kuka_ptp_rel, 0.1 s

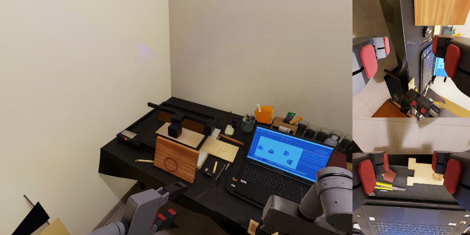R joints 129 -69 39 117 46 -121 93, 379 -372 33, 4 -5 -100, 47 88 -2, 106. L joints -71 -94 152 -123 29 62 -101, 529 1 101, 61 -55 -57, 43 -38 82, 106. Torso joints 582. Base. Camera 130 1 802, 83 0 -56, 0 -100 -1

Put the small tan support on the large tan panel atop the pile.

R: PTP_REL {A1 -0.46, A2 0.19, A3 0.00, A4 0.86, A5 -0.27, A6 0.19, A7 0.00}
